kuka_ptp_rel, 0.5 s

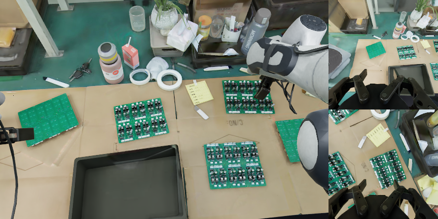R joints 15 17 -25 -120 17 141 -85, 596 -393 147, 12 5 -99, 89 -45 8, 87. L joints 5 -64 6 -162 2 125 7, 347 362 381, 46 0 -89, 2 -100 1, 88. Camera 68 10 948, 50 -4 -87, -7 -100 0

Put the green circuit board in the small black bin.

R: PTP_REL {A1 -4.47, A2 14.18, A3 4.06, A4 16.14, A5 -1.70, A6 -4.97, A7 -9.01}
